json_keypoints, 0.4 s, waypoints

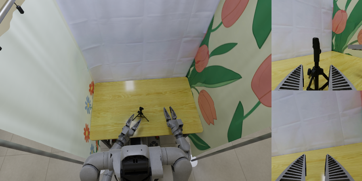R 410 -294 141, 98 18 -8, 15 -96 -23, 49. L 354 -24 122, 82 -57 -7, -57 -82 0, 64. Camera -86 -16 1313, 51 -1 -86, -6 -100 -2
{"right": {"points": [292.3, -315.3, 151.5, 404.7, -261.0, 149.3, 415.3, -327.1, 133.5]}, "left": {"points": [256.2, 44.6, 129.7, 330.3, -58.4, 121.9, 378.4, 10.4, 121.8]}}

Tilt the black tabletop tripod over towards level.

{"right": {"points": [292.3, -315.1, 151.3, 404.6, -260.3, 149.3, 415.4, -327.5, 133.3]}, "left": {"points": [309.0, 5.8, 127.3, 387.5, -91.0, 118.8, 427.3, -33.7, 119.1]}}
